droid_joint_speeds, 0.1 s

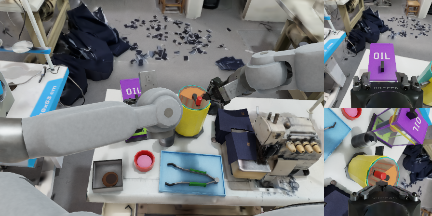R joints 39 63 -98 100 27 -26 -22, 566 -32 218, 46 29 -84, 71 45 55, 0. L joints -3 -35 60 -121 -117 2 -77, 530 194 242, 70 13 -71, 18 -98 0, 64. Camera 10 200 854, 62 -10 -78, -6 -99 8

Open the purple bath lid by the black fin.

[0.00, 0.00, 0.00, 0.00, 0.00, 0.00, 0.00, 1.00, 0.00, 0.00, 0.00, 0.00, 0.00, 0.00, -0.01, 0.41]
